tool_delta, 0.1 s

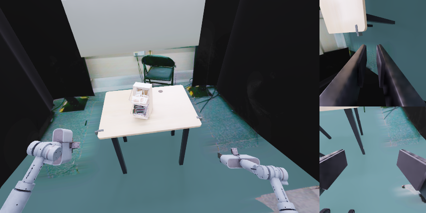R 393 808 500, -2 72 69, 100 1 2, 88. L -469 707 505, -6 79 61, 7 61 -79, 16. Base. Camera 887, 0 65 76, 100 1 0

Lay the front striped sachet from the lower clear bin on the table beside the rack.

R500500500500500500500 L500500500500500500499 B510501489
